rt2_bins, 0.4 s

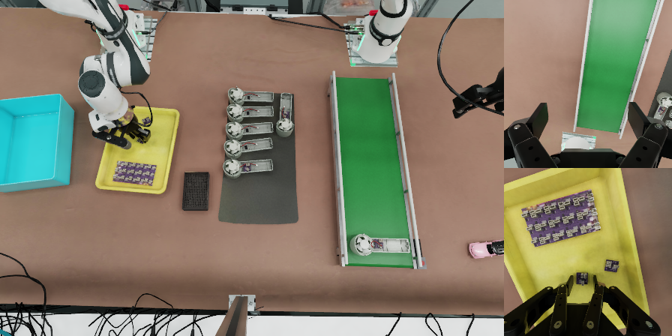R 428 -395 23, 0 0 -100, -34 -94 0, 46. L 551 508 466, -4 5 -100, 12 -99 -6, 88. Camera 885 23 1039, -32 0 -95, -2 100 1

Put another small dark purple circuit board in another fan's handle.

0 128 128 128 128 128 128 122 128 128 128 128 128 128 0
